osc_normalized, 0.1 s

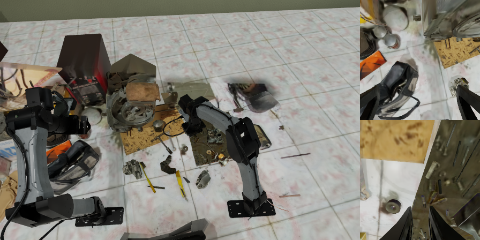R 351 -97 63, 2 8 -100, 43 -90 -6, 23. L 275 369 299, 46 -1 -89, -3 -100 0, 98. Camera -151 -30 929, 57 -1 -82, -5 -100 -2

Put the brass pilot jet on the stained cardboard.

[-0.005, 0.001, -0.023, -0.004, -0.002, 0.024, 0.51, 0.000, 0.000, 0.000, 0.000, 0.000, 0.000, -1.00]
